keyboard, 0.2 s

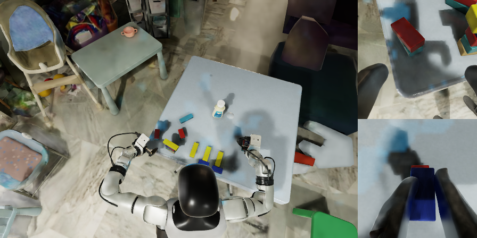R 360 953 360, 15 70 70, 98 -2 -19, 26. L -152 960 369, 50 65 57, 75 0 -66, 77. Camera 1019, 0 88 47, 100 0 0

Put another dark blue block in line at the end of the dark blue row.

R> a15 r2 s25 q13 x26
